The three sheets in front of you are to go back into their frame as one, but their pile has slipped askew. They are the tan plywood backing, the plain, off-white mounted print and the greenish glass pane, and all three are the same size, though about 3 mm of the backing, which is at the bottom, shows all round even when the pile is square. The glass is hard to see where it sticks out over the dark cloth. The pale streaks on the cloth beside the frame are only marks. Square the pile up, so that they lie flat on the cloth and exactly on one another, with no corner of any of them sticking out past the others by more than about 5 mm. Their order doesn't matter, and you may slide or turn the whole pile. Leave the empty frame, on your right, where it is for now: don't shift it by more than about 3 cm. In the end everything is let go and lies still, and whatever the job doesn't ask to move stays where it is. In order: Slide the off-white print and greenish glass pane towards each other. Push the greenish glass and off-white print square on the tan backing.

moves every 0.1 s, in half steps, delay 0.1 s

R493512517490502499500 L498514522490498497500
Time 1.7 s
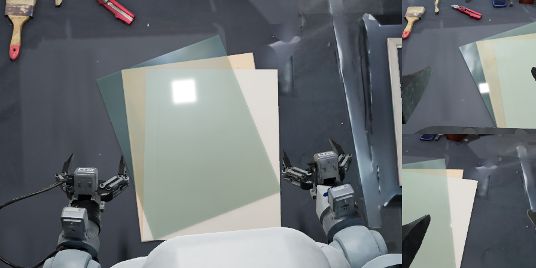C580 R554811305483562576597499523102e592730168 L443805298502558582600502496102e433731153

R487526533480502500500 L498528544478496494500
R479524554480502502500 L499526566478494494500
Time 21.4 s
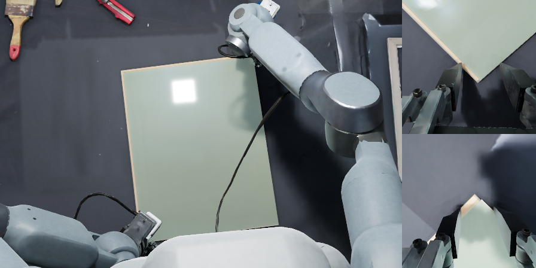C580 R529864369505600507582500442038e560734300 L464863254510599514580500440042e393727264

R499502508 L492502495
R499502508 L494504498
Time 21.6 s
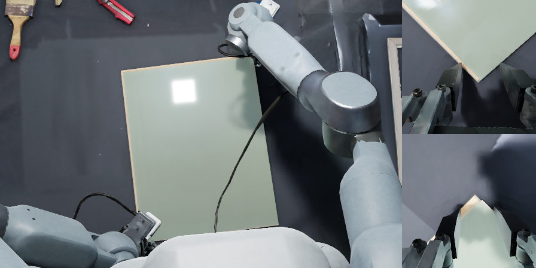C580 R529864369506600507582499442038e559734300 L463863254510599514580500440042e393727264

R498500506502504502490 L494504498500498502490
R498500506502508502490e496506496 L494504498500494502490
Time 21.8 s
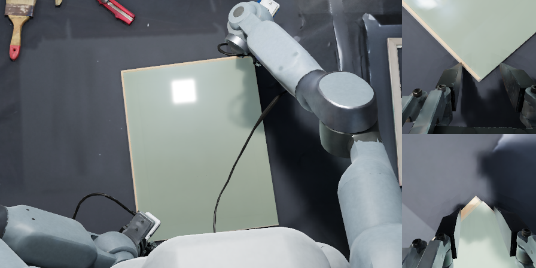C580 R529864369505600507581500442036e558734300 L463863254510599514581500441040e393727264

R498500504500512502485 L492504497500490502484
R496502504500516502490 L492502499500488500489
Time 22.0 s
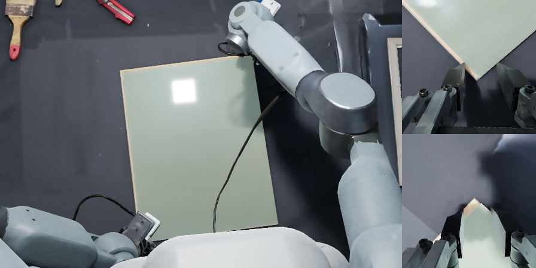C580 R529864370505600507579500439028e557735300 L463863253509599514582500443032e392727263

R496502502500510500493 L492502503502492500492
R494502498 L496502504502496500495
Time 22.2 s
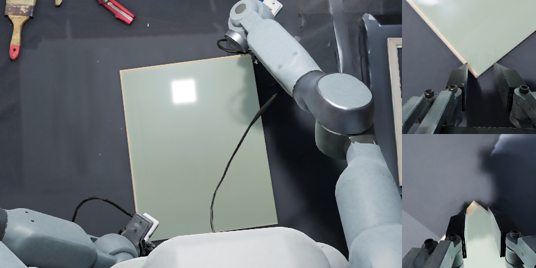C580 R529864371506600507576500435024e556735299 L462863253509599514584500446027e392727263

R494502498 L496502504
R494502498 L498502506
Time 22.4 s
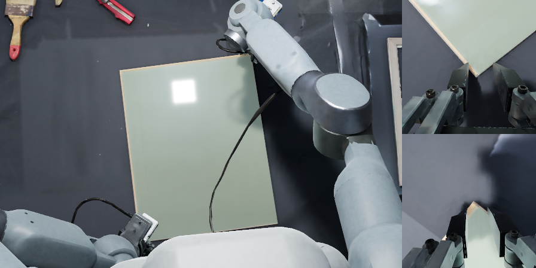C580 R529864371506600507576500435024e556735299 L462863253509599514584500446027e392727262

R494500498 L498502506
R494500498 L498502506
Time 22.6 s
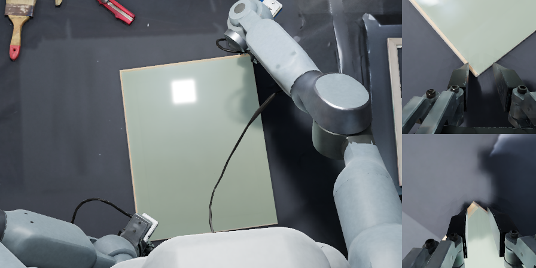C580 R529864371506600507576500435023e556735299 L462863253509599514584500446026e392727262

R494500498 L498502506
R494500498 L498502506
R494500498 L498502506
R494500498 L498502506
R494500498500496502509 L500500502500498502509
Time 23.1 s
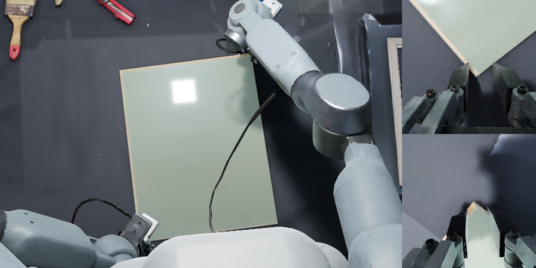C580 R529864370506600507576500435024e556735299 L462863253509599514585500447027e392727262

R496500498500492502509 L502496498500496502509
R494500496500492500513 L502498500502496500515
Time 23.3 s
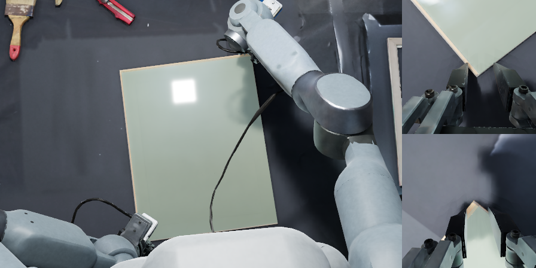C580 R529864370505600507577501437030e556735299 L462863253508599515585501448033e392727262

R496500496500496500508 L506502500500496498510
R498502496 L504504500498498500505
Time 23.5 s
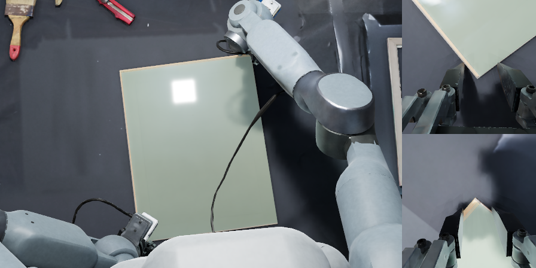C580 R528864370505600507578501438037e557735299 L462863254508598515586501449041e392728262

R502502496 L502504498
R502502498500502498490 L502504498500502500490
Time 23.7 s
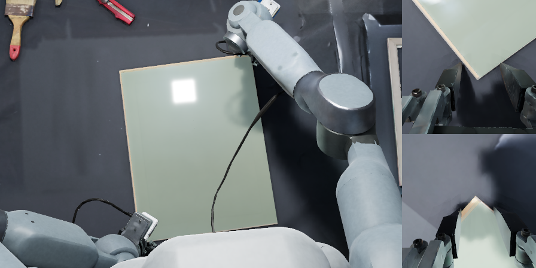C580 R528864370504600507578501438038e557735299 L462863254508599515586501449042e392728262

R502502500500504498490 L500502500500504500490
R500502502500506500486 L498502502500504500484
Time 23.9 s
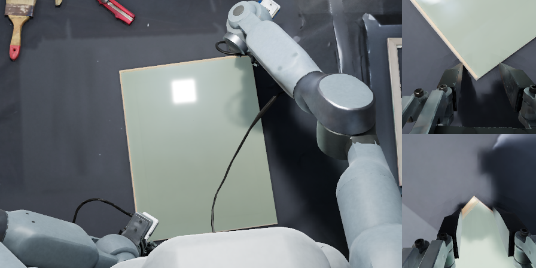C580 R528864370506600507578500437032e557735299 L463864254509599515586500448036e392728262

R500502500500508500489 L496502502500502500488
R500502498500506500485 L496502504500502500481
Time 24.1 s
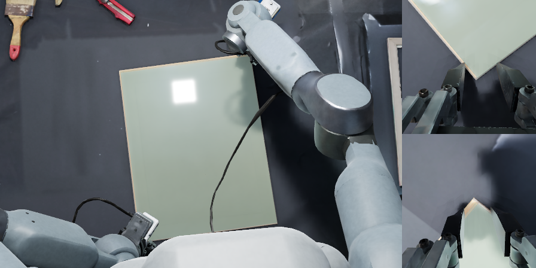C580 R528864370506600507576500435027e556735299 L462864254509599514585500448032e392728262

R496502496500504500488 L498502504500504500484
R497504494500502502491 L500502506502504500487
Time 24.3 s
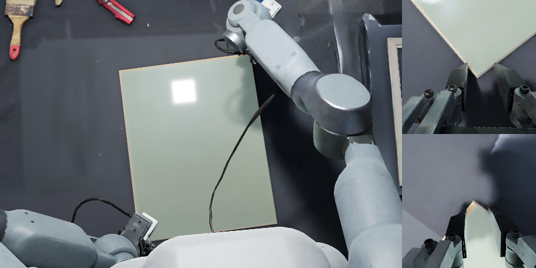C580 R529864371506600508575500434022e556735299 L462864253508599513585500447024e392727262

R495504494498502502493 L503500510502502500492
R495504492498500502494 L505500510502500500493
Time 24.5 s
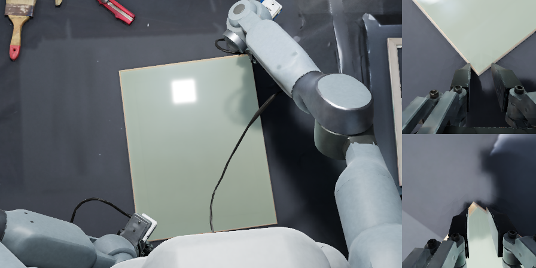C580 R529864371506600508574501433020e556735299 L461864253508599513584500446022e392727262

R495504492498500500495 L505500510502500498494
R493504491498500502495 L505498510502500498494
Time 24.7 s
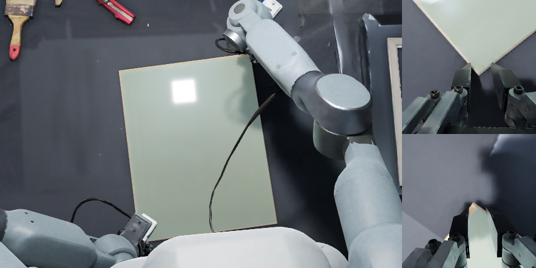C580 R529864371506600508574501433020e556735299 L461864253508599513584500446022e392727262

R493504491498500502505 L505498510502500498504
R493504491 L505498510
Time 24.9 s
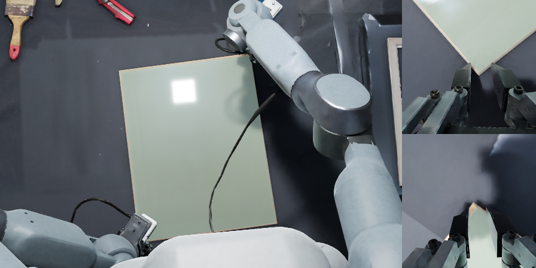C580 R529864371506600508574501433020e556735299 L461864253508599513584500446022e392727262

R493504491 L505498510
R493504491 L505498510
R493504491 L505498510
R496502496498494500514 L502498504502502498514
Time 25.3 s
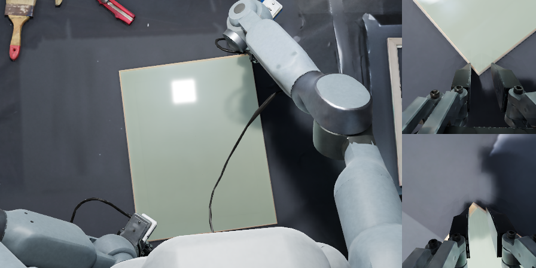C580 R529864371506600508574501433020e556735299 L461864253508599513584500446022e392727262

R498500500498492502508 L498498496502504498507
R500496502500492500524 L498494496502506500522
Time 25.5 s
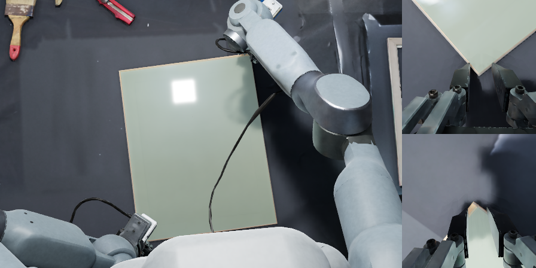C580 R528864370505600507576500435029e556735299 L461864253509599515584501445030e392727262

R504492504502492500518 L499492492500506500516
R507478507502494498536 L499478494498506500534
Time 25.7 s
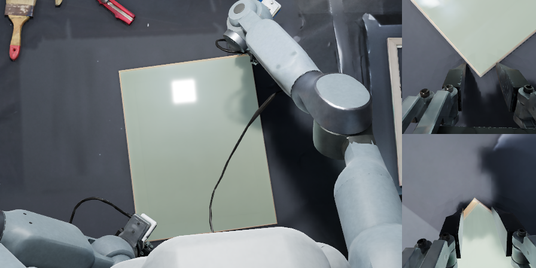C580 R527864370504600507578501437043e557735299 L461863254509598515582501443042e391726263

R513466509500498498526 L499468492498504500525
R511444511502500498537 L502448496498502500536
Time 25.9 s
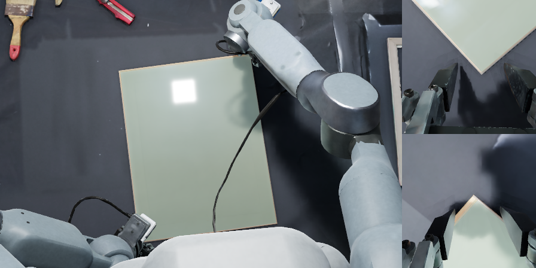C580 R528861369505600506578500438064e562734300 L461860254509598515582501442063e390724263

R507430509502500500525 L503434492498500500524
R503420508502498500528 L504422494498500500529e464462477
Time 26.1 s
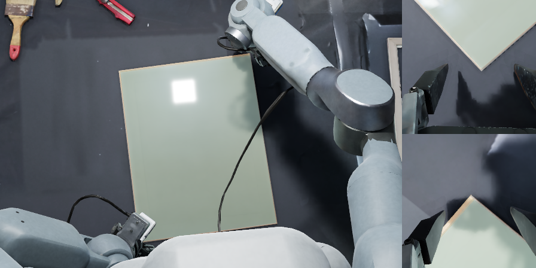C580 R530855369505600506578500438085e568732301 L461854254509598515582501443083e387721262

R499416508502498500517e560486499 L505420492498500500518e462462473
R497426508502498500510e547492496 L508430497500500498511
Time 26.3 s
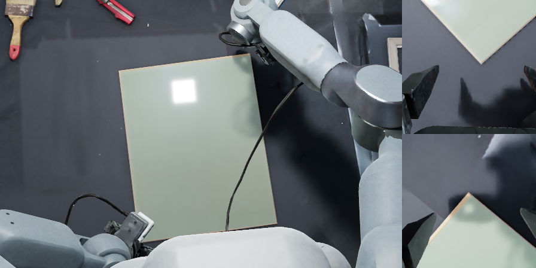C580 R530847370506600506579499439099e574730301 L460846254508599514582502442098e384717260

R495440508 L508442497
R501466506 L504468494
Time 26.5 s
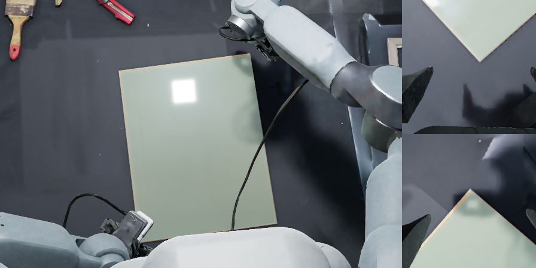C580 R529842369505600506579500439101e577729301 L461840254509598515582501442100e382714258

R505484510 L503488492
R509496507 L499500492
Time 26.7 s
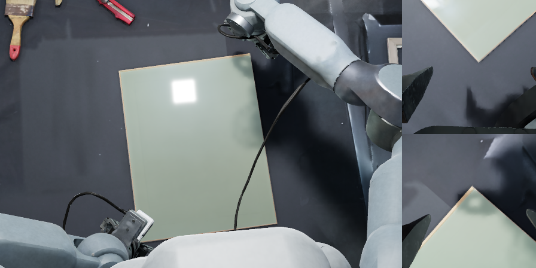C580 R528840370504600507579500439101e578729301 L461839254509598515582501442100e381713258

R510498505 L499500492
R510498505 L499500494
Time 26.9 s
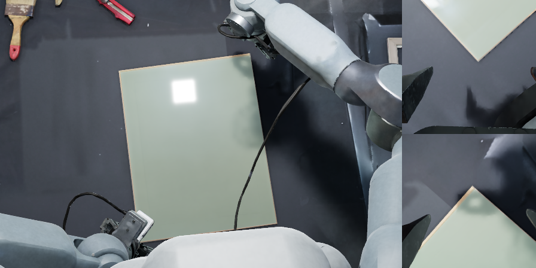C580 R528840370504600507579501439101e578729301 L461839254509598515582501442100e381713258

R509498507 L500500496
R508498505
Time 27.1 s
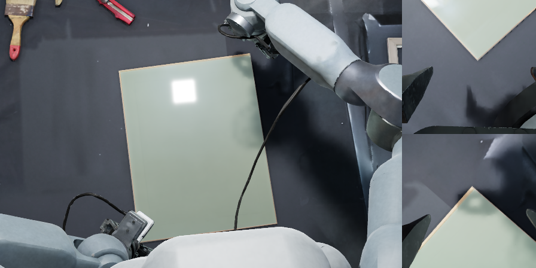C580 R528840370505600507579500439101e578729301 L461839253509599515582501442100e381713258

R506498504
R506500502
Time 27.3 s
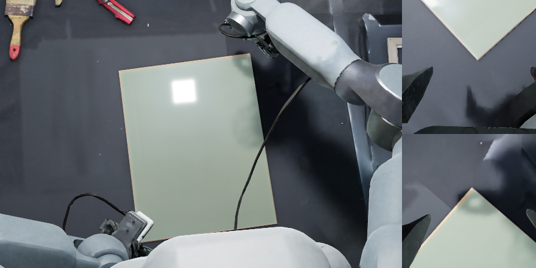C580 R529840370505600507579500439101e578728301 L461839253509599515582501442100e381713258

hold
hold
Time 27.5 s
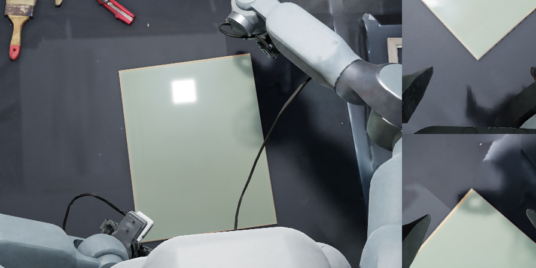C580 R529840370505600507579500439101e578728301 L461839253509599515582501442100e381713258

hold
hold
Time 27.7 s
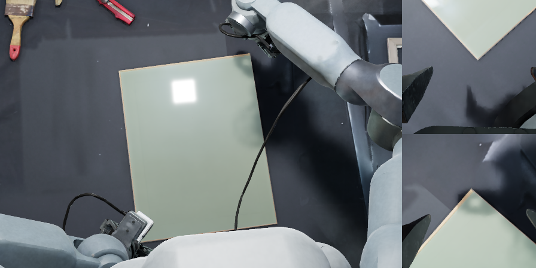C580 R529840370505600507579500438101e578728301 L461839253509599515582501442100e381713258

hold
hold
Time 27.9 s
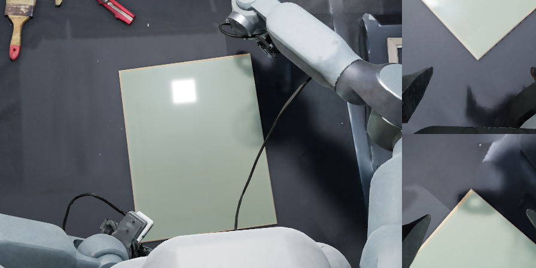C580 R529840370505600507579500438101e578728301 L461839253509599514582501442100e381713258

hold
hold
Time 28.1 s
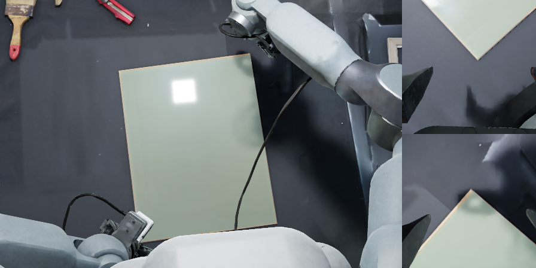C580 R529840370505600507579500438101e578728301 L461839253509599514582501442100e381713258

hold
hold
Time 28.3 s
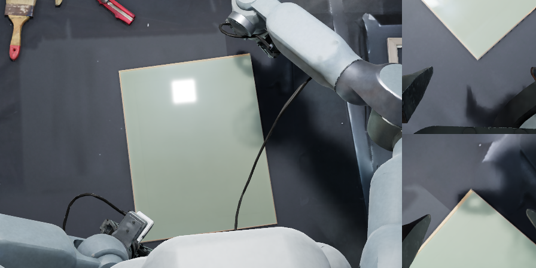C580 R529840370505600507579500438101e578728301 L461839253509599514582501442100e381713258

hold
hold
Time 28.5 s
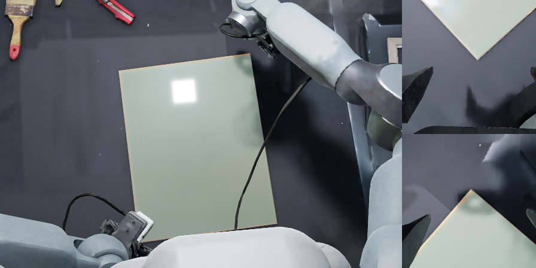C580 R529840371505600507579500438101e578728301 L461839253509599514582501442100e381713258

hold
hold
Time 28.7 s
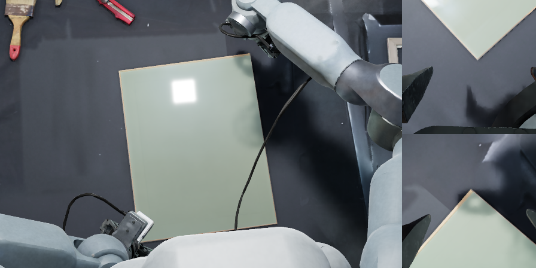C580 R529840371505600507579500438101e578728301 L461839253509599514582501442100e381713258

done
